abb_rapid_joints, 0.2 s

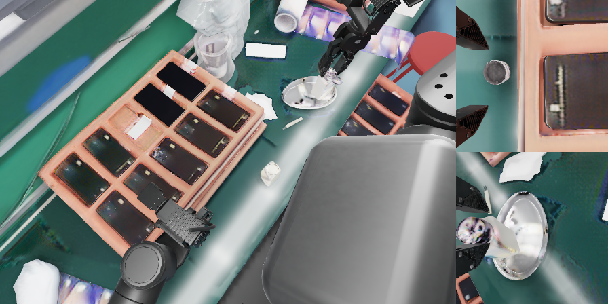R joints -71 -116 95 -95 -147 61 -30, 164 -556 150, 7 20 -98, -70 -68 -19, 42. L joints -55 40 -85 -121 143 16 87, 264 52 80, -1 -2 -100, -11 -99 2, 76. Camera 163 56 844, 18 -30 -94, -86 -52 0
T_ROB_R: MoveAbsJ [-70.5,-116.3,94.6,-94.6,-147.0,60.8,-29.6], vmax, fine, tool0;
T_ROB_R: g_MoveTo 41.6;
T_ROB_L: MoveAbsJ [-54.7,39.9,-85.2,-121.5,143.4,15.8,87.3], vmax, fine, tool0;
T_ROB_L: g_MoveTo 75.6;

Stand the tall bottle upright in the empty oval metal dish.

T_ROB_R: MoveAbsJ [-70.8,-115.7,95.2,-91.7,-145.7,61.5,-27.9], vmax, fine, tool0;
T_ROB_R: g_MoveTo 28.4;
T_ROB_L: MoveAbsJ [-57.7,40.4,-88.2,-121.7,143.8,15.0,86.3], vmax, fine, tool0;
T_ROB_L: g_MoveTo 75.8;
